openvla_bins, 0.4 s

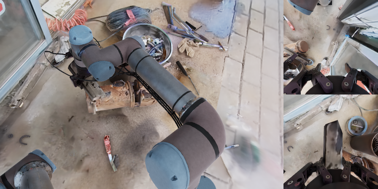R -254 -54 884, -17 47 87, 77 -49 42, 70. L -540 -72 607, -17 -1 99, -98 -8 -17, 88. Camera 999, 17 -46 -87

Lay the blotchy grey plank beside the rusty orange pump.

199 177 117 133 113 100 87 128 128 128 128 128 128 255
